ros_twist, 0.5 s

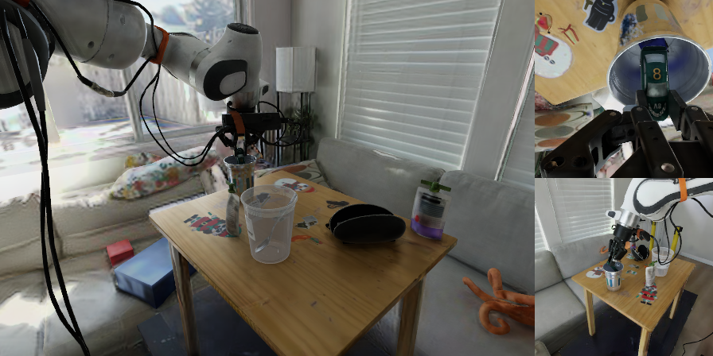R 659 209 146, 21 36 -91, -86 51 0, 26. Camera 132 -453 413, 64 67 -39, 72 -70 -2

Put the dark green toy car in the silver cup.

twist: {linear: {x: 0.000, y: 0.000, z: -0.043}, angular: {x: 0.00, y: 0.00, z: 0.00}}
gripper: {position: 0.000}
